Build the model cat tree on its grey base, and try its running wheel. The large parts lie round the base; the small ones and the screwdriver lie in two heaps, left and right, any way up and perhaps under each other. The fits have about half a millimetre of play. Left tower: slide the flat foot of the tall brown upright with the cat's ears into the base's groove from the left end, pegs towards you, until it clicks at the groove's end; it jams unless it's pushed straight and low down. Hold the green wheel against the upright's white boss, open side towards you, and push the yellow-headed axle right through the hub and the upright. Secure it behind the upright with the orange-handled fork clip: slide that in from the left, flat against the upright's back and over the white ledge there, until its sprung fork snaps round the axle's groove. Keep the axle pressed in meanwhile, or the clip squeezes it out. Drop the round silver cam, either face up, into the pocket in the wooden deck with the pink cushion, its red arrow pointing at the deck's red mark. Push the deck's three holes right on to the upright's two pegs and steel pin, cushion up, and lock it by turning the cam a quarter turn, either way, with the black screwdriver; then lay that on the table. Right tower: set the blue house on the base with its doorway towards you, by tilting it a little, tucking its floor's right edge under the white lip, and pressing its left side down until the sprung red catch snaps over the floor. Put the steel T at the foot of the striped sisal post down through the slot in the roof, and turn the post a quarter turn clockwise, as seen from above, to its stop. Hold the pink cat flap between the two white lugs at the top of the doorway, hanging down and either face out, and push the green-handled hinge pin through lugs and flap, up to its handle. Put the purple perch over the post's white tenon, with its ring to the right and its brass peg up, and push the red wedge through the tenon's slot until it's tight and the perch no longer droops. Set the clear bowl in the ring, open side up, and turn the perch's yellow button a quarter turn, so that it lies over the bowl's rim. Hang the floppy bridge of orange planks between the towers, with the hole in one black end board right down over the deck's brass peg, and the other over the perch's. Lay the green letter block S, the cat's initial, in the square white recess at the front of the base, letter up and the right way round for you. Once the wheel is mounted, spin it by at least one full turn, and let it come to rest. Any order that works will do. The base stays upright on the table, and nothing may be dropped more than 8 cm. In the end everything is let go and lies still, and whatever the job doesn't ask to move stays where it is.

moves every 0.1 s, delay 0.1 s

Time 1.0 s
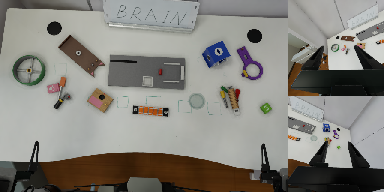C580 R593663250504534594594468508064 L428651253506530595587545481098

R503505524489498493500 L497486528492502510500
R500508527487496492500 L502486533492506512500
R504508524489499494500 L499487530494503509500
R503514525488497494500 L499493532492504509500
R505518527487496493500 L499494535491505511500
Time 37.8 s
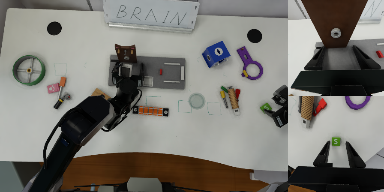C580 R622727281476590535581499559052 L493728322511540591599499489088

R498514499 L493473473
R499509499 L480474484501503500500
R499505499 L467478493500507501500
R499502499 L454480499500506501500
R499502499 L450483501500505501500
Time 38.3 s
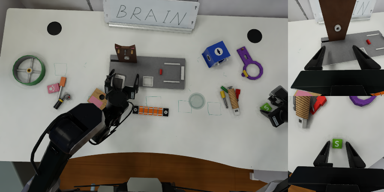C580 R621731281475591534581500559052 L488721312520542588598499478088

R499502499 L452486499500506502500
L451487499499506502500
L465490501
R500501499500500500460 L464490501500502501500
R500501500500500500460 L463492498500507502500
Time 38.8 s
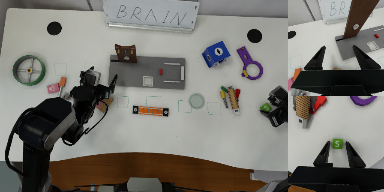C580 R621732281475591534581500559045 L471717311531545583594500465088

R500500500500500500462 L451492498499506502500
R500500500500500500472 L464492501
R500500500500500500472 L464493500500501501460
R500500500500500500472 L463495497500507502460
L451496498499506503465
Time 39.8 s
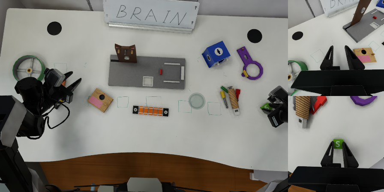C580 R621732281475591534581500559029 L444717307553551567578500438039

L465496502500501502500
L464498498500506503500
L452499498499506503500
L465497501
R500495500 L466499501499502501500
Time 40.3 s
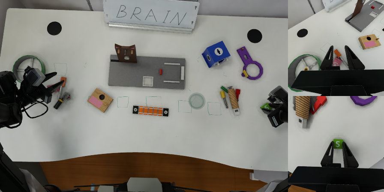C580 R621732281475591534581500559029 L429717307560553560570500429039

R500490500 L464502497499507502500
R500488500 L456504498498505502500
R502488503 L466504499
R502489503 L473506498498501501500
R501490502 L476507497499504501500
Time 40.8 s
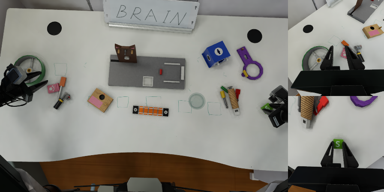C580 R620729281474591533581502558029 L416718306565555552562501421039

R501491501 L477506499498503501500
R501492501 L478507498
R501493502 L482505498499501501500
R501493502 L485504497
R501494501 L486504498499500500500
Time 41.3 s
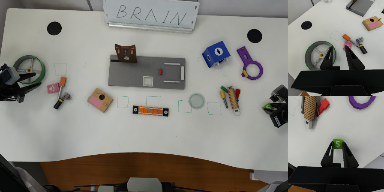C580 R620727281474591533581502558029 L410720305568557546556500417039

R501494501 L487503498499500501500
R501494501 L486503498499500501500
R501494502 L486503498500501501500
R501496502 L489503498
R501497501 L492502499
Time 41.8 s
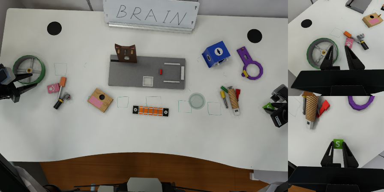C580 R620726281475591533581502558029 L406721305570557544553499415039

R501497501 L495500498
R501497501 L495499499
R501498501 L495499498
L495499498
L496499499
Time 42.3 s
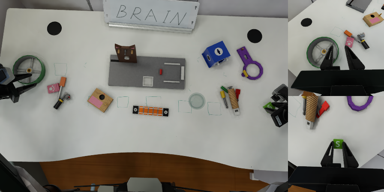C580 R620725281475591533581501559029 L405721305570557544554499416039

L497500499
hold
hold
hold
hold
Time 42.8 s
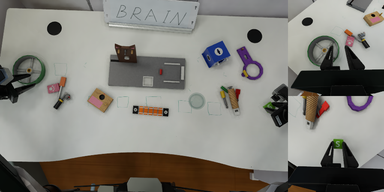C580 R620725281475591534581501559029 L405721305569557544554499416039

R486496503500502500490
R471493505500505500490
R461490507501504500490
R476492503
R477494504501503499490
R472496505500506499490
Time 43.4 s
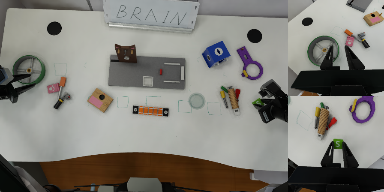C580 R609722284477591536585501553029 L404721305569557544554499416039

R460495506500504500490
R475496503
R476497504501502500490
R472498505500506500490
R461497506500505500490
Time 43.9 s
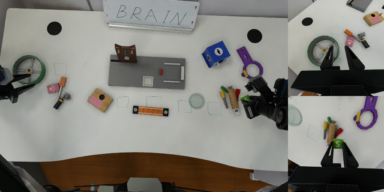C580 R596720287481591537590501544029 L404721305569557544554499416039

R475498503
R476498504501502500490
R471499506500506500490
R461499507500504500490
R475499505
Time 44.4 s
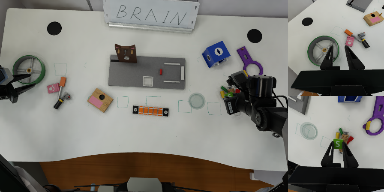C580 R581719290485591539593501536029 L404721305569557544554499416039

R476501504500503500490
R471503505500507500490
R461503506500505500490
R475503504
R476504504499502500490
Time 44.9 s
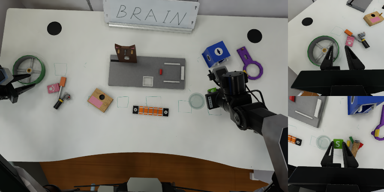C580 R566718294487590541596500529029 L404721305569557544554499416039

R471504505499506500490
R461505506499505500490
R474505504
R477506504499503499490
R472506505499506499490
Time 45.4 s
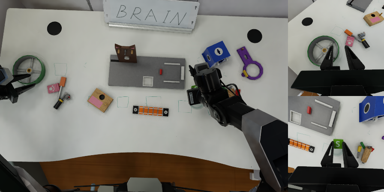C580 R553719297490590542598501521029 L404721305569557544554499416039

R462506507500505500490
R474506504
R476508504499503499490
R471508505499506499490
R462509507499506500490
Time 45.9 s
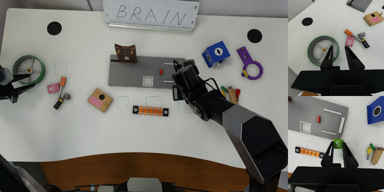C580 R541719300495590543599500512029 L404721305569557544554499416039

R473509502
R476510504499503499490
R472510505499506498490
R466510508500505499490
R473512502
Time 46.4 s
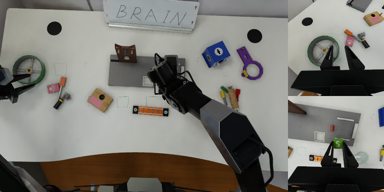C580 R526720304498590543600501503029 L404721305569557544554499416039

R481513502499503499490
R483511503499504499490
R483510504
R485510502499502500490
R488509500
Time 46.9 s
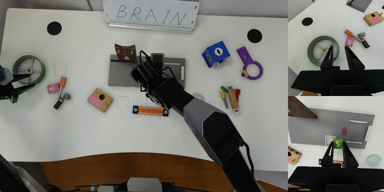C580 R517723306500590543600501499029 L404721305569557544554499416039

R491508501500502499490
R493507501
R492507500
R493507500499502499490
R492507500
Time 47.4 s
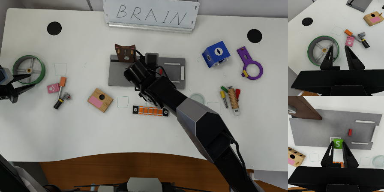C580 R512725307501590543600501496029 L404721305569557544554499416039

R495506500
R498506499
R500504499
R500503500
R500503499
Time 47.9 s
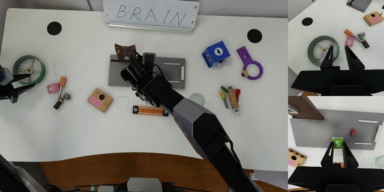C580 R511725307502591542600500495029 L404721305569557544554499416039

R501503499
R500502499
hold
hold
hold
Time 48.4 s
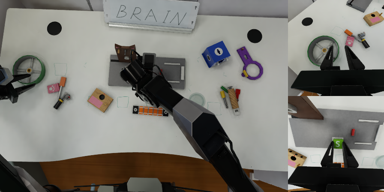C580 R511726307502591542600500495029 L404721305569557544554499416039

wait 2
R500501499
R500503498501500501490
R500502498
hold
R500498500
R500500500
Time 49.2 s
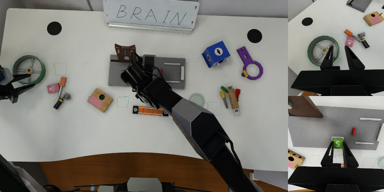C580 R511728306502591542600500495029 L404721305569557544554499416039

R500501500
R500502501
R500504501
R501507501
R501506501
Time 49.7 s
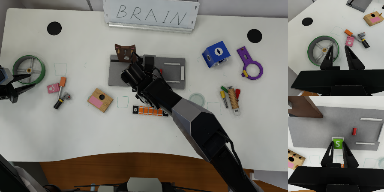C580 R510728307501590543600501495029 L404721305569557544554499416039

R501505500
R500503500
R501503500
R501503500
R501502499
R500502499
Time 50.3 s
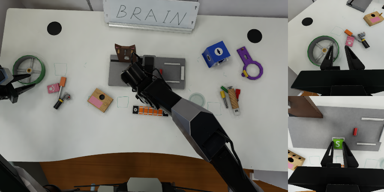C580 R510729307501590543600501495029 L404721305569557544554499416039

R500502499
R501502499
R500502499
R500502499
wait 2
R500501500499500499514
R501501500499500499514
R500501500500500500511
R499497501
R500497500
R500497500
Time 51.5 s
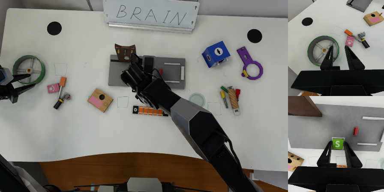C580 R510730306502590543600500495041 L404721305569557544554499416039

R499497500
R500483501
R500468501
R514456496504497501540
R528450491507494503540
R538457490507493503540
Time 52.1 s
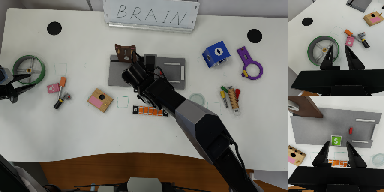C580 R513722304501590543600499499065 L404721305569557544554499416039

R537462499508494504523
R537469503507495503510
R525479501505497502500
R525483504505497502500
R530485508506494502500
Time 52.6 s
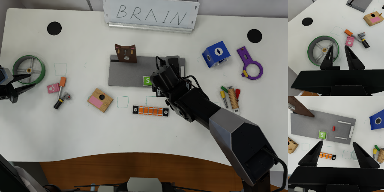C580 R529711302494586550599501510097 L404721305569557544554499416039

R537485509506494502500
R527487507505498502500
R525490509505497502500
R528493513506493502500
R537495516506495501500
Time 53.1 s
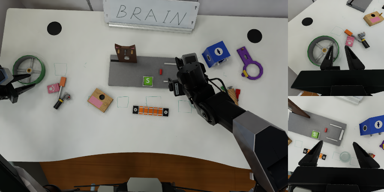C580 R542707305486582555598502522097 L404721305569557544554499416039

R527495512505498501500
R523498513505497501500
R526501516505494501500
R534503520505496501500
R525502515504498501500
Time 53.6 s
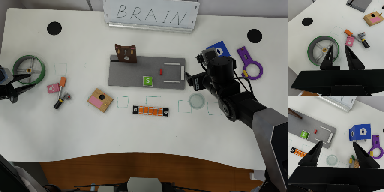C580 R556707312479577560595502531097 L404721305569557544554499416039

R521507515503497501500
R523510520503496501500
R528513523503497500500
R522510518503498500500
R514510516502498500500
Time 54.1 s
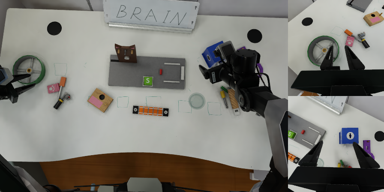C580 R568711320474574562593501538097 L404721305569557544554499416039

R511509515502498500500
R510509515
R510509512502499500500
R508507511
R507506509
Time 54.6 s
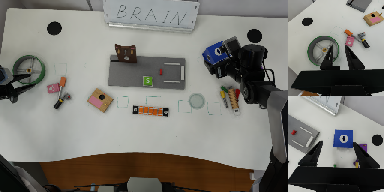C580 R573715325471572563591501541097 L404721305569557544554499416039

R505504508
R505503507501499500500
R505503507
R506503507
R504502505501500500500
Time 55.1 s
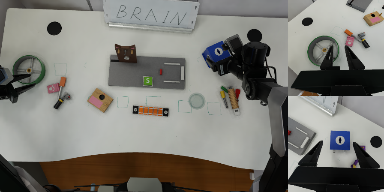C580 R575717328470571563591500542097 L404721305569557544554499416039

R502501503
R501500502
R501499502
R501498502
R501499502
hold
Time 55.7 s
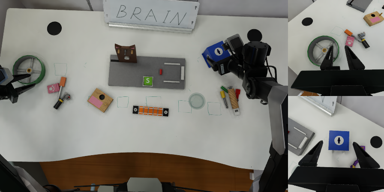C580 R576717329470571563591500542097 L404721305569557544554499416039

hold
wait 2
R499510503500500500491
R498520506501500500491
R498524504499500500495
R497523501
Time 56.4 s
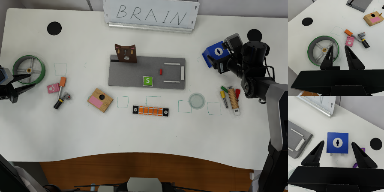C580 R576720331470570565591499542089 L404721305569557544554499416039

R498513500
R499505501
hold
hold
R499501499500500500460
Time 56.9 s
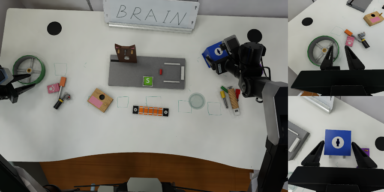C580 R576725332470571564591500542088 L404721305569557544554499416039

R499501499500500500460
R500500500500500500460
R500500500500500500460
R500500500500500500460
R500501499500500500460
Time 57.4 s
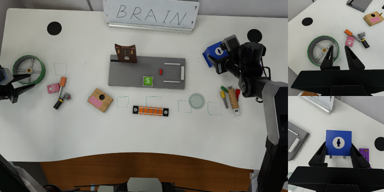C580 R576725332470570564591500542066 L404721305569557544554499416039

R500493499
R500485500
R500479500
R500474503
R500479504
R500486504
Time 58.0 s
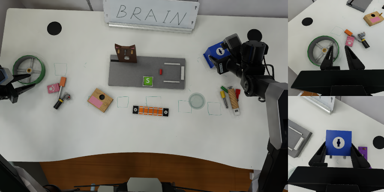C580 R576721331470572563591501542066 L404721305569557544554499416039

R500493502
R500495502
R499495502
R499495502
R500495502
R500496502
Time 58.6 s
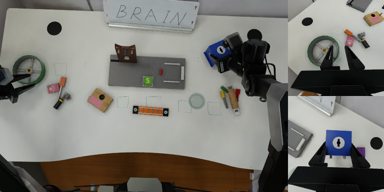C580 R576719331470571563591500542066 L404721305569557544554499416039

R500498501
hold
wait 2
R488494494500504501490
R476487488499508502490
R469484487500506503490
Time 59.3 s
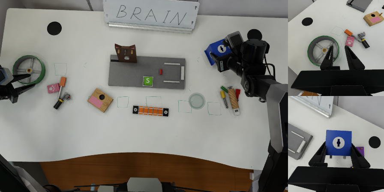C580 R574717331474571565593501537066 L404721305569557544554499416039

R468486487500507503490
R469490486500509503490
R472492486500507503490
R468496485500507503490
R467498485499510503490
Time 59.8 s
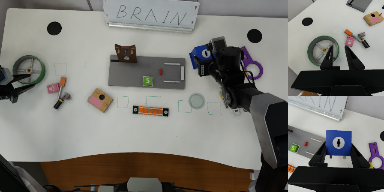C580 R559712325480570568597506522066 L404721305569557544554499416039

R468500486499507503490
R468503485499507503490
R471506485499509503490
R473508486499507502490
R481508491499503501490
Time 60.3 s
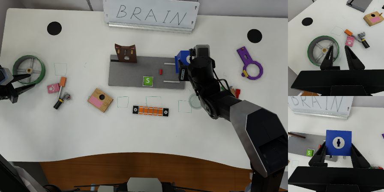C580 R545711319488569571599512505066 L404721305569557544554499416039

R487510493499503500490
R488510494499504500490
R488510494499503501490
R487510494499502501490
R491508496
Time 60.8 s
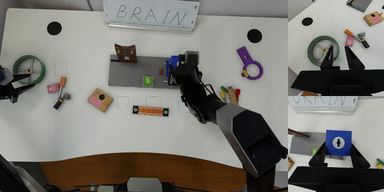C580 R538715316491570571599514499066 L404721305569557544554499416039

R492507497499502500490
R493506497
R493507496499502500490
R493507496
R495505497499501500490
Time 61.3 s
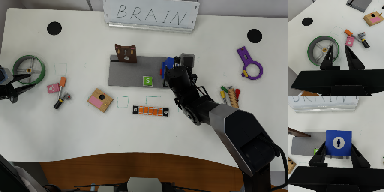C580 R534717315493570571599515496066 L404721305569557544554499416039

R498504498
R500503499
R499503500
R499503500
hold
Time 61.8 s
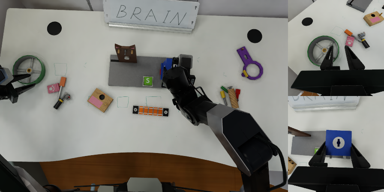C580 R534717314493570571599515495066 L404721305569557544554499416039

hold
hold
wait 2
R500499501
R499498503501500501490
R500501502
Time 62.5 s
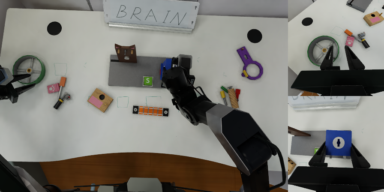C580 R533718314493570571599515495066 L404721305569557544554499416039

R500504501
R501507499
R501508499
R502504499
R502502499
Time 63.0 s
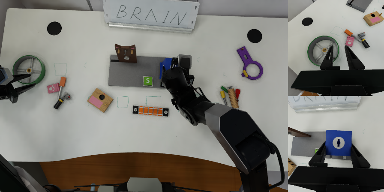C580 R533718315493569572599516495066 L404721305569557544554499416039

R504502499
R507501499
R508502499
R506501500
R504500500
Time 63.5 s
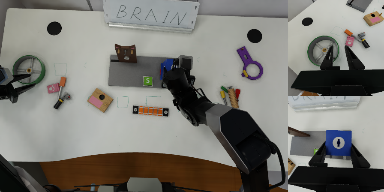C580 R534719314492569572599516495066 L404721305569557544554499416039

R502500500
R502500500
R502500500
R502500500
hold
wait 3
